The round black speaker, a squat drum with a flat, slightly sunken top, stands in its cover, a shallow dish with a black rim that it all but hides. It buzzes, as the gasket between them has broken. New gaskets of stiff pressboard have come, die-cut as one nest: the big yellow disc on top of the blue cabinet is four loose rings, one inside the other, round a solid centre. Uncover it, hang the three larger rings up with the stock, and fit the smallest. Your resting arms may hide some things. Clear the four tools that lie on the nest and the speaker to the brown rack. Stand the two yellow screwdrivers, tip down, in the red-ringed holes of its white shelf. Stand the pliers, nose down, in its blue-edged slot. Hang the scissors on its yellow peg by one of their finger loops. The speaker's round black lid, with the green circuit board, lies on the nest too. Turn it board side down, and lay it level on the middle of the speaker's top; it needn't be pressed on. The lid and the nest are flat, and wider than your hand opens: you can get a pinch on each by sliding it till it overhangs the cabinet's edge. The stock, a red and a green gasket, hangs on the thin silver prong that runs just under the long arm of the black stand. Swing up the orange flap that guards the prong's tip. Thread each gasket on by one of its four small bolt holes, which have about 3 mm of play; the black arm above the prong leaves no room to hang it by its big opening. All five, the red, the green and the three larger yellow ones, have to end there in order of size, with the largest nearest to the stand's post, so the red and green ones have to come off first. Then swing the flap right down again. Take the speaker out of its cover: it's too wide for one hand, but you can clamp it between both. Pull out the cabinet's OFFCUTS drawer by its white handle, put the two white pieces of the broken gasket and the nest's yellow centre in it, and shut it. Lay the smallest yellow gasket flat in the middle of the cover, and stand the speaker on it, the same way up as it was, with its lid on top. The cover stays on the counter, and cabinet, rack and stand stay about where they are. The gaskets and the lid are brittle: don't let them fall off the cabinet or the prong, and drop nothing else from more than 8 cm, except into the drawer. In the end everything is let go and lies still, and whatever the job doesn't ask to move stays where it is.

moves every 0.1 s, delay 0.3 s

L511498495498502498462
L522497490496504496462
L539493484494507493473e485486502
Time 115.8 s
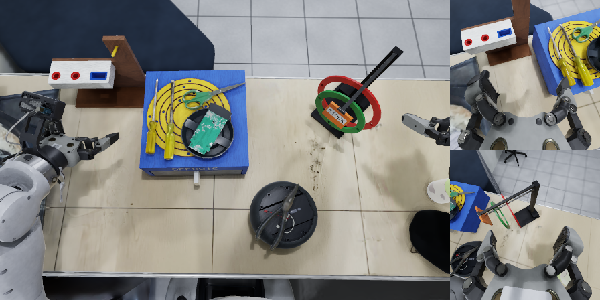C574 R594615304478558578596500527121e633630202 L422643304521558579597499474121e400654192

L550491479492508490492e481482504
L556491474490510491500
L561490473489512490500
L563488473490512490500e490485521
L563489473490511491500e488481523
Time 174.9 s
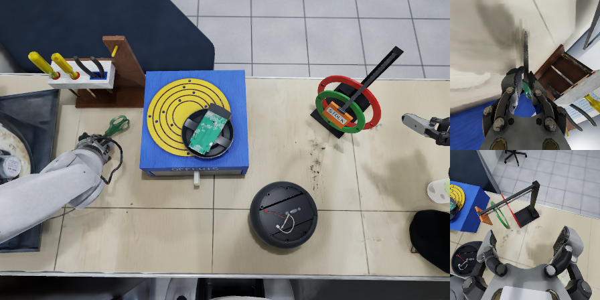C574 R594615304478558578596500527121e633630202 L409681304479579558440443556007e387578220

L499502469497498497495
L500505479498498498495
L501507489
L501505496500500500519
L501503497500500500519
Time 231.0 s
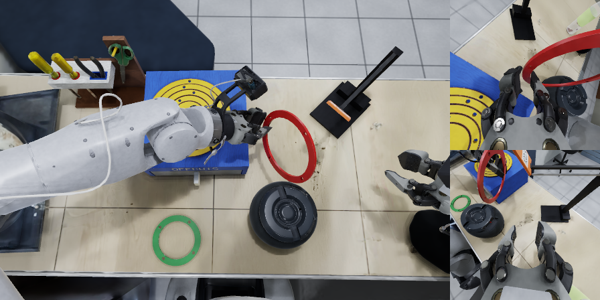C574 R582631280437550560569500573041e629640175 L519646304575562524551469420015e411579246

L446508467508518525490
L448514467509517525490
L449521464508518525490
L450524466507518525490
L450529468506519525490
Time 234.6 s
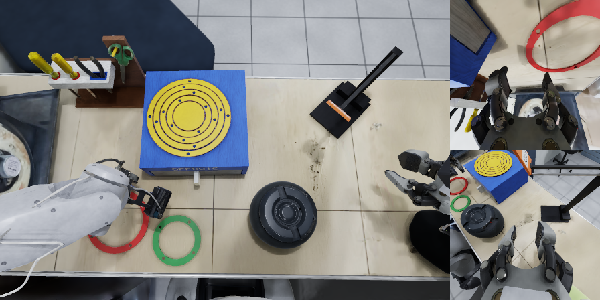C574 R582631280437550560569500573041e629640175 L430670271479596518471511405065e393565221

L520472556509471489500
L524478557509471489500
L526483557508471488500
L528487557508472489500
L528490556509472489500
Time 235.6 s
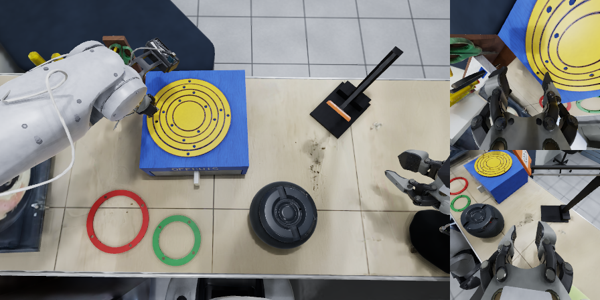C574 R582631280437550560569500573041e629640175 L449649325492593536576529442065e414562239

L524503542508478491500
L518502531506483493500
L514502522504489495500
L506500512502494497500
L502500505
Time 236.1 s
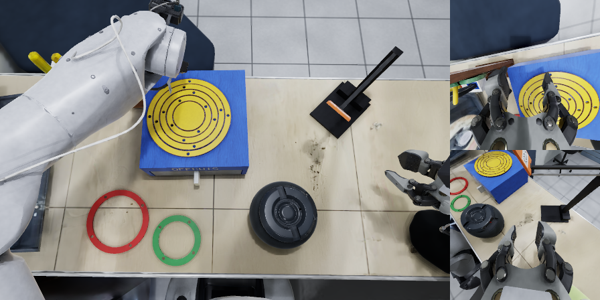C574 R582631280437550560569500573041e629640175 L461649348488588546597520487065e431570252

hold
hold
hold
L501508496
L501518492
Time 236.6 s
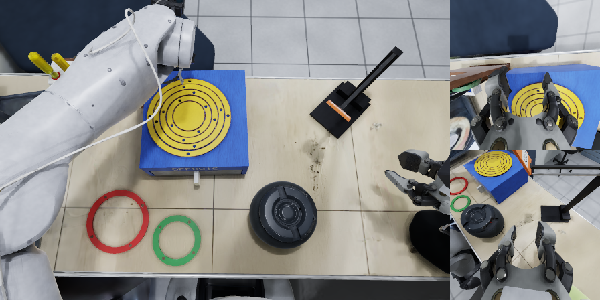C574 R582631280437550560569500573041e629640175 L463650352487587548598517495065e435574254

L500523490
L499521492
L499517493
L499514492
L499508487
L500506481
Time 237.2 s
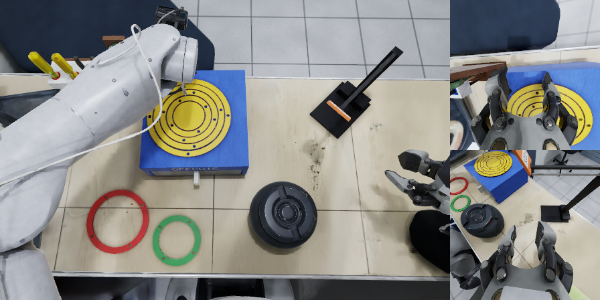C574 R582631280437550560569500573041e629640175 L464658349487587548598517495065e433576254

L501505474
L501505471
L501506470e490486491
L501506470e492486491
L499505470
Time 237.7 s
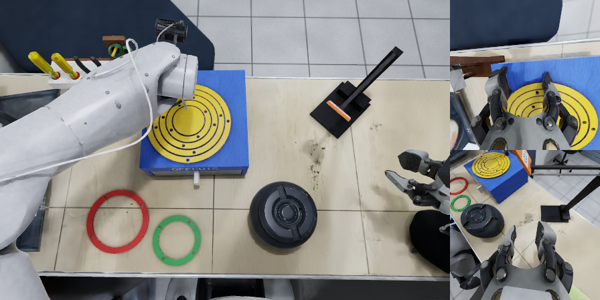C574 R582631280437550560569500573041e629640175 L464659343487586549598517496065e428574252

L499505470
L500506470
L501506470
L501506471e497488492
L501506473e500486492
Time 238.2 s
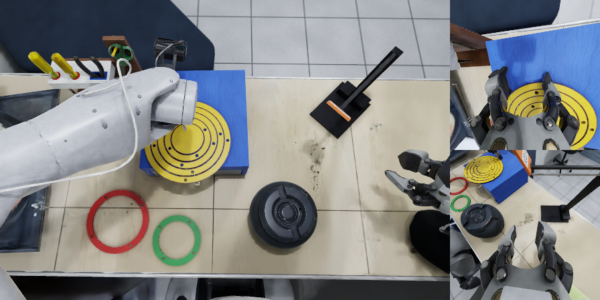C574 R582631280437550560569500573041e629640175 L464659330487586550598517496065e423568248

L499505483
L499505490
L498505494
L498505494
L498505495
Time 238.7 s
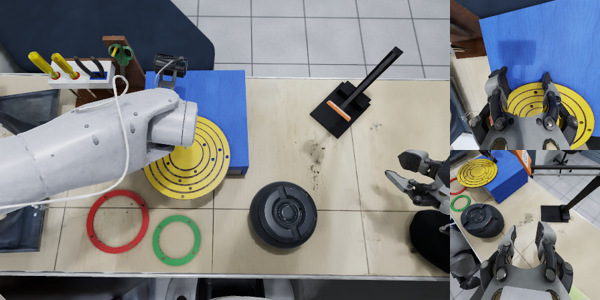C574 R582631280437550560569500573041e629640175 L465659322488586549598517495065e421564245

L498505495
L498505495
L498505495
L498505495
L499505495
L499505495
L499505495
L498505495
R496510497498496498540 L498495501
R492519494497491495540 L498485508
R485534492495486491540 L503477510500503500540
R479542492494482488533 L508472509502506499540e509480490
R474551490492479484521e519465519 L516482489502512497528e499480485
R472554490492478481510e522451529 L521491473503517497509
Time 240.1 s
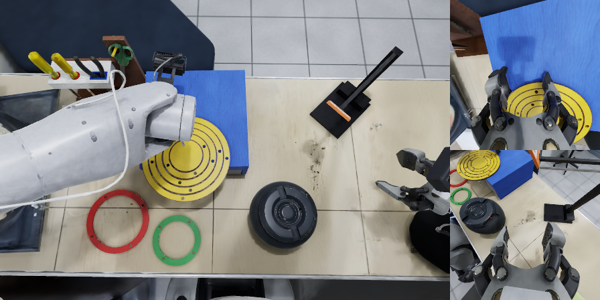C574 R579636278435555553562498578078e630637176 L465657322488588546598516494071e422562244

R473555480492476482500 L529499454503525496500
R477553471492475484500 L534500447504530495500
R481543467493478490500 L535499443504531495500
R486535465495481494500 L535498443505532497500
R489524471497486498500e500469514 L536497443505531498500e495488483
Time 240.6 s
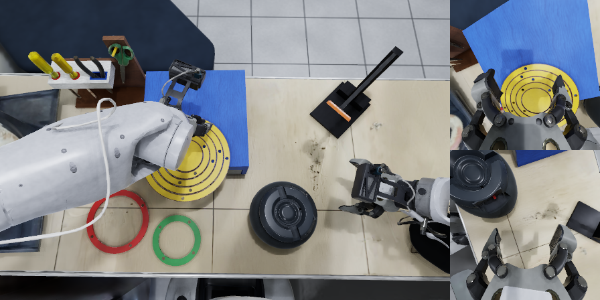C574 R565661272438576521527495596105e638620186 L477652309509586550592512463105e418555236

R491518476497489500500 L536497442504531498500e501487486
R497509488498494500500 L536500443503530498500
R500504495 L536503444502529498500
L534515446500527495500
L531527450498526493500
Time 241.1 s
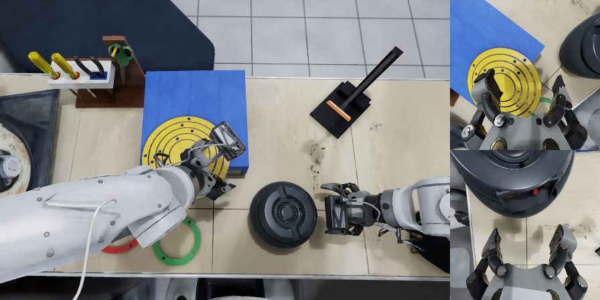C574 R559674259440580501501499600105e640601195 L496652280540582541558511420105e413551229

L519541463495519491500
L510548477494513489500
L502542489495507492500e510530528
Re499489503 L500532493496504494500e510522520
Re499489503 L500515498498502497500
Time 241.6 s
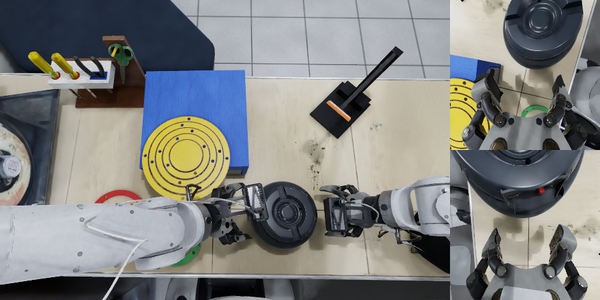C574 R559675258440580499499500600105e639599196 L511664257564575517520506402105e417557237

R502501499 L499506500
L501499502
L501499502
L501499502
L501499502
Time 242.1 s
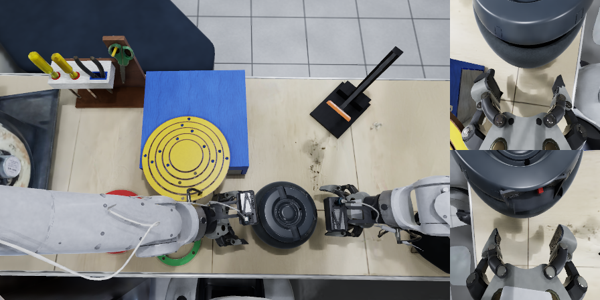C574 R559674258440580500500500600105e639597197 L511675254570571510515499401105e420565245

L501499501
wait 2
R492505499 L509503501
R484509499 L516508502
R483511495 L517509501
R486510495 L514508500
R490506496 L510504501
R493502497 L507501501
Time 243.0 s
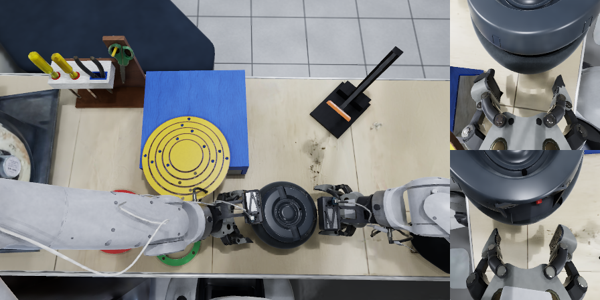C574 R555676258440580501501499600105e638594200 L515676254570571510515500401105e423567247

R494500497 L505499501501501499500
R495499497 L505498500
R495498496499499501492 L505497500501501499492
R495497496499499502492e498494503 L505496500501500499492
R494497495499499502482 L506496499500501499483
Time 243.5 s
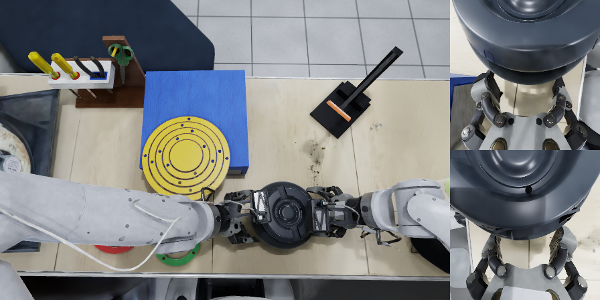C574 R551679258440580500500500600106e636590206 L518678255570571510515500401106e426570250

R493497495499499502482 L507495499500501498483
R493497495499499502482 L506495499501501498484
R493497495 L506495499
R492497495 L506495499
R492497495 L506495499
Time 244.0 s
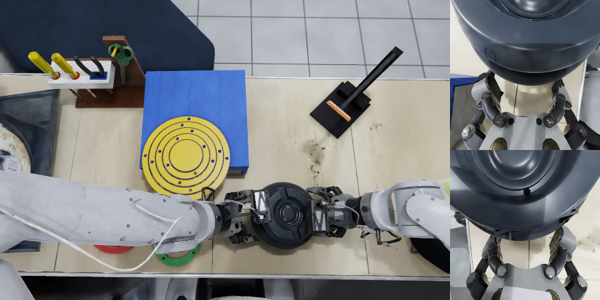C574 R551679258441581500500500600104e636589206 L519678255570571511515500401103e426570250

R493497495499499503490 L506495499
R493497494499499503490 L506495499
R492497494499499503490 L506495499
R492497495 L506495499
R493497495 L506495499
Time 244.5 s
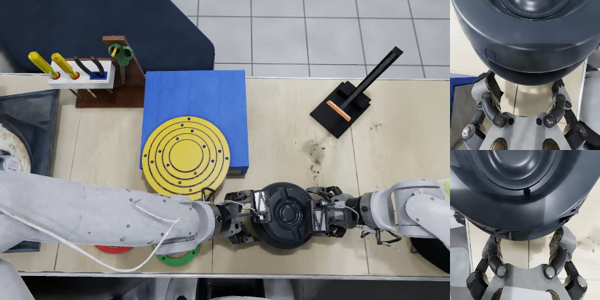C574 R551679258441581500500499600104e636589207 L519678255569571511515500401103e426570250

R493497494 L506495499
R493497494 L506495499
R492497495 L506495499
R492497495 L506495499
R492489495 L507488500
R492482496 L508480500501501497490
R491477497500499503484 L508475501501501497486
R490478496500500504485 L508475501502501497487
R490485496500499504485 L508482501502501497487
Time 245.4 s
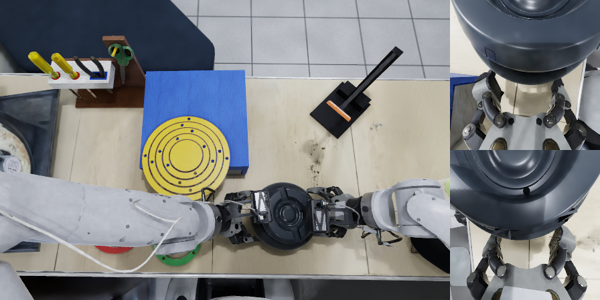C574 R552677257441581500500500600103e636589206 L518677255569572511515500401101e426569249

R490491496499499504490 L508488501501502497490
R490493495499499504490 L509491501501502497490
R490493496499499504490 L509491501501501496490
R490493496499499504490 L509491501502501496490
R490493496499499504490 L509491501502501497490
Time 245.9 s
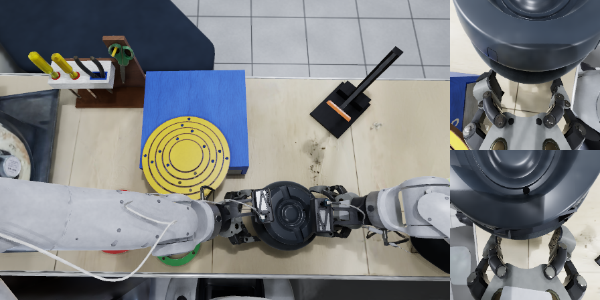C574 R552673258441581500500499600102e636588204 L518673255569572510515500401099e424565247

R490493496499499504490 L508491501501501497490
R490493495499499504490 L508491501501501497490
R490493495499500504490 L509491501501501497490
R490493496499500503490 L509491501501501497490
R490493496499499503490 L508491501501501497490
R489493495500499504490 L508491500502502496490
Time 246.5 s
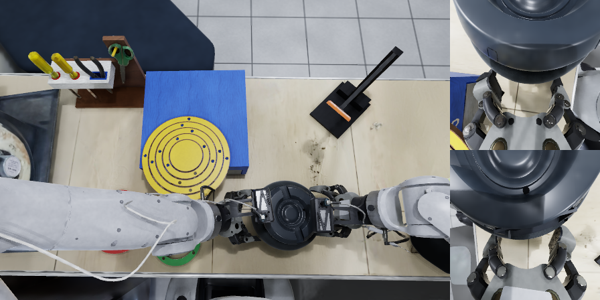C574 R552673258441581500500500600102e636588204 L518673255569572511515500401099e424565247

R489493495500499504490 L509491500502502496490
R489494495499499504490 L509491500501501497490
R490494494499499504490 L509492499501501497490
R490493495499499504490 L509491500501501497490
R490493495499499504490 L509491500501501496490
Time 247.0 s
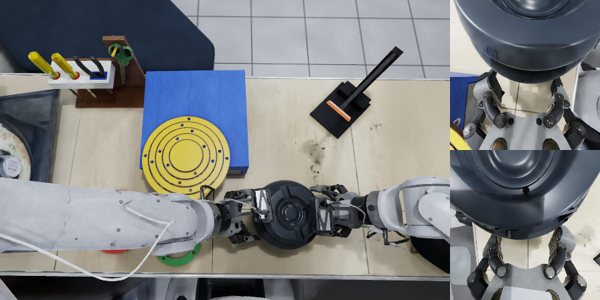C574 R552673258442581501500499600102e637588203 L518672255569572511515501401098e424565247

R489493495499499504490 L509491500501501497490
R489493495499499504490 L509491500501501497490
R491484495499499504490 L509482501501502497490
R492475495499499504490 L510473501501502496490
R504477496500501504490 L524475503502503496490
R516484496500503505490 L538482505502505497491
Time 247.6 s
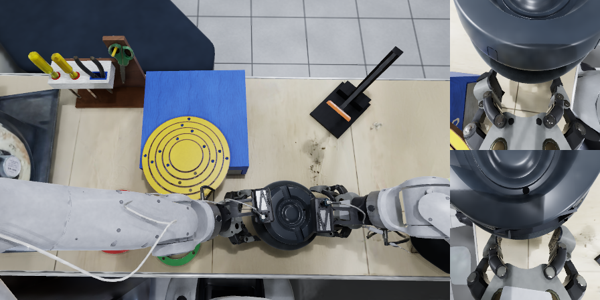C574 R552672258442581500500500600102e637588202 L518672255569572510515500401098e425565247

R524490497500505505490 L547488507502507497491
R526491499501506505490e496475476 L551490509502507496492
R529491498500506505490 L554490507501507496490
R529492497500505505490 L555491505501507496490
R528494498500506505490 L555492504501508496490
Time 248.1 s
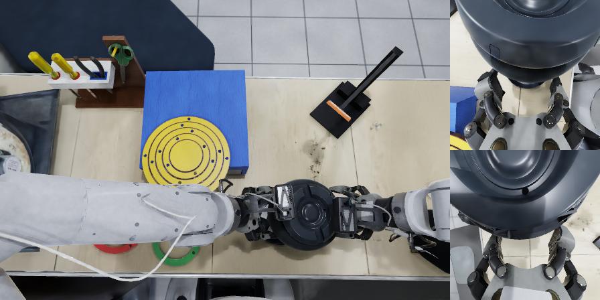C574 R564668257442581503506500600101e638590191 L529667257569572506509500400096e431563248

R527495497500506505490e493481489 L554492503500508496490e540508505
R527495498500506505490e493483493 L555492502500507496490e541509503
R527496499499506505490 L555493501500507495490
R525498500500505505490 L553494500500507495490
R523499501500505506490 L551495499500507496490
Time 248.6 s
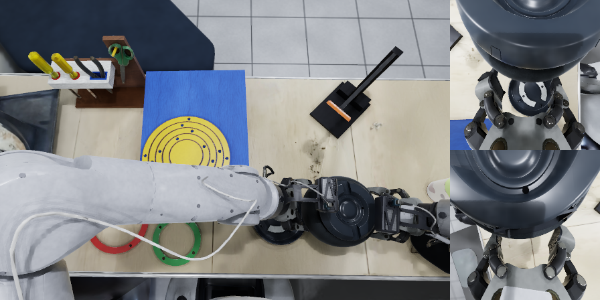C574 R585669257443581511516499599101e635578183 L551669261569572498497500400095e449569252

R509507500500504506490e499496508 L538503497500505496490
R496514502501502505490e500498514 L526511495499503496504
R487515499500500506490 L516512491498502496500
R484510501500499506490 L513508492499501496500
R482507502501499506490 L512505492499501496500e500516504
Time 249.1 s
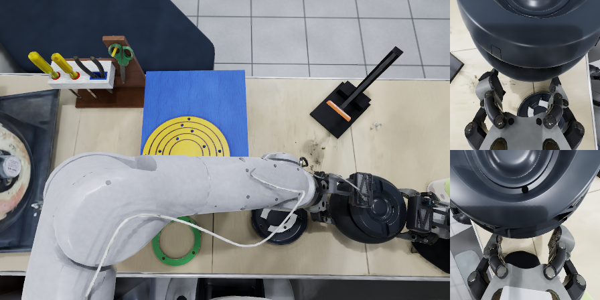C574 R602673257444582516525499597100e634576182 L568673264569572493489501401093e463577254

R482506502501499506490e501501512 L512503492499501496500e498517505
R483502501500499506507e499496513 L510499491498501497514
R484500499500500505500 L507499491498501498500
R488498498499500504514 L504498493499501498508
R494497498499500503506 L501499496
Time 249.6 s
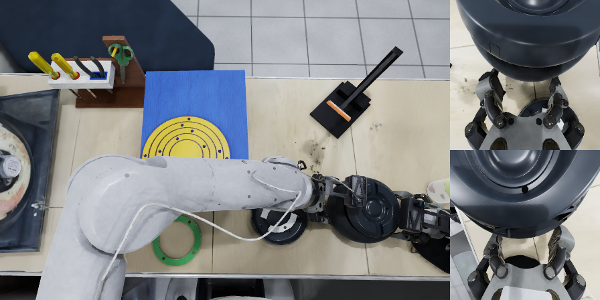C574 R603680257444582516525499597099e635577187 L569680264570572493489501401095e464584256

R499498498e496492508 L497500498499501500500e492505503
R507500498500500500500e495489509 L493501500e489505504
R507501498 L495500500
R504500500 L498499501
R501499501 L499499501
